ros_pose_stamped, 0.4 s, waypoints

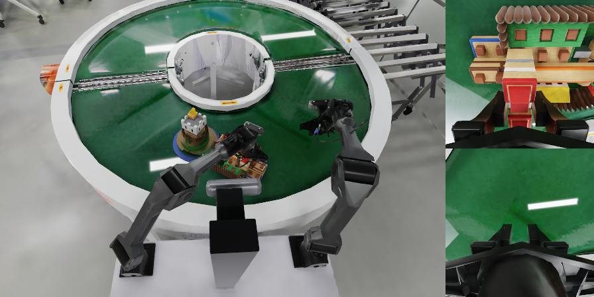R 417 -388 145, 30 -5 -95, 2 100 -5, 23. L 351 -114 96, 30 -19 -94, 54 84 0, 31. Camera -181 28 920, 57 -4 -82, -5 -100 1
right_pose: {position: {x: 0.4170, y: -0.3880, z: 0.1448}, orientation: {x: 0.006, y: 0.988, z: -0.026, w: 0.152}}
right_gripper: {position: 0.0232}
left_pose: {position: {x: 0.3509, y: -0.1136, z: 0.0960}, orientation: {x: 0.274, y: 0.945, z: -0.051, w: 0.172}}
left_gripper: {position: 0.0309}

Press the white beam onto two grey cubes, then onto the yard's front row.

right_pose: {position: {x: 0.4170, y: -0.3880, z: 0.1449}, orientation: {x: 0.005, y: 0.988, z: -0.025, w: 0.152}}
right_gripper: {position: 0.0235}
left_pose: {position: {x: 0.3479, y: -0.1117, z: 0.0914}, orientation: {x: 0.274, y: 0.945, z: -0.050, w: 0.172}}
left_gripper: {position: 0.0000}
